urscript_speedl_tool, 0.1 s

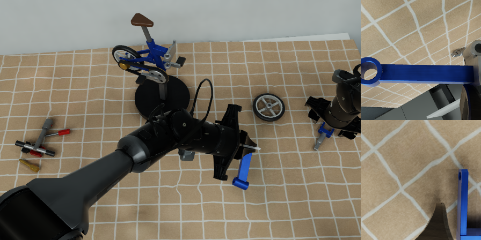R 361 758 406, 16 97 20, 82 -1 -58, 58. L 139 664 304, 70 69 18, 20 -44 87, 5. Camera 776, 0 88 48, 100 0 0

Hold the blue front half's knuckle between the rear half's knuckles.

speedl(in_tool([0.000, 0.000, 0.000, 0.00, 0.00, 0.00]), a=5) # right
rq_move(106) # right
speedl(in_tool([0.055, 0.093, 0.050, -0.20, -0.14, -0.80]), a=5) # left
rq_move(255) # left
